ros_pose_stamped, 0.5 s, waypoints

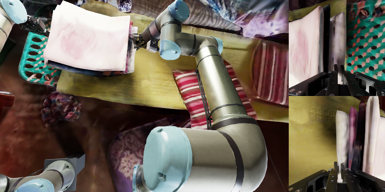R 665 -112 153, 5 45 -89, 8 89 46, 9. L 707 332 172, -4 -45 -89, 8 89 -46, 9. Camera 278 -71 836, 17 -11 -98, -2 -99 11
right_pose: {position: {x: 0.6654, y: -0.1115, z: 0.1531}, orientation: {x: 0.045, y: 0.971, z: 0.234, w: 0.014}}
right_gripper: {position: 0.0091}
left_pose: {position: {x: 0.7066, y: 0.3318, z: 0.1721}, orientation: {x: -0.045, y: -0.971, z: 0.234, w: 0.011}}
left_gripper: {position: 0.0094}

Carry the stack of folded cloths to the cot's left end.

right_pose: {position: {x: 0.6946, y: 0.0135, z: 0.1289}, orientation: {x: 0.046, y: 0.971, z: 0.234, w: 0.015}}
right_gripper: {position: 0.0000}
left_pose: {position: {x: 0.7349, y: 0.4588, z: 0.1451}, orientation: {x: -0.044, y: -0.972, z: 0.230, w: 0.017}}
left_gripper: {position: 0.0000}
